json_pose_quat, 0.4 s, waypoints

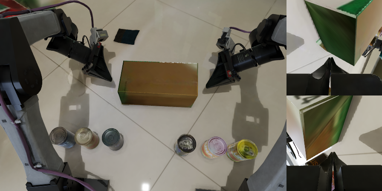R 356 -175 72, -4 76 -65, 18 -63 -75, 0. L 359 170 77, -3 -78 -62, -17 -61 77, 0. Camera 50 4 577, 44 7 -90, 8 -100 -4
{"right": {"position": [0.356, -0.175, 0.072], "rotation": [0.419, -0.904, -0.088, -0.019], "gripper": 0.000}, "left": {"position": [0.359, 0.170, 0.077], "rotation": [0.433, 0.897, -0.083, 0.024], "gripper": 0.000}}

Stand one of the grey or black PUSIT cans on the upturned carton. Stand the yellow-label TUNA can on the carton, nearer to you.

{"right": {"position": [0.357, -0.179, 0.082], "rotation": [0.410, -0.906, -0.098, -0.037]}, "left": {"position": [0.356, 0.183, 0.083], "rotation": [0.411, 0.906, -0.093, 0.040]}}
